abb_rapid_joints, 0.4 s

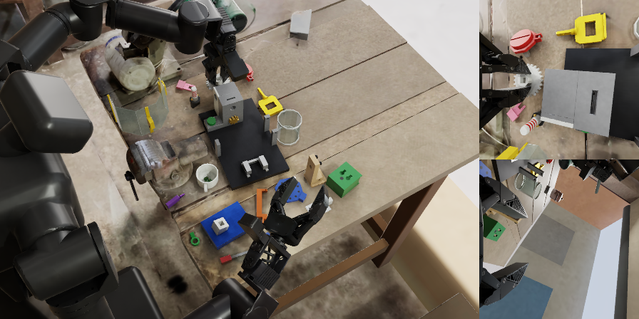R joints -3 -25 7 -91 2 -26 12, 563 -190 165, 86 46 20, 32 -82 48, 88. L joints -88 39 -97 -74 -6 35 -80, 569 305 55, 1 18 -98, -100 5 0, 26. Camera 103 -640 1211, 27 47 -84, 87 -49 0
T_ROB_R: MoveAbsJ [-2.6,-24.6,7.3,-90.7,1.7,-26.1,12.1], vmax, fine, tool0;
T_ROB_R: g_MoveTo 87.6;
T_ROB_L: MoveAbsJ [-87.9,38.6,-97.4,-74.0,-5.6,34.7,-80.3], vmax, fine, tool0;
T_ROB_L: g_MoveTo 25.8;

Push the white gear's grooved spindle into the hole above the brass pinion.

T_ROB_R: MoveAbsJ [-12.9,-27.1,9.9,-72.6,10.5,-48.6,12.0], vmax, fine, tool0;
T_ROB_R: g_MoveTo 88.4;
T_ROB_L: g_MoveTo 0.0;
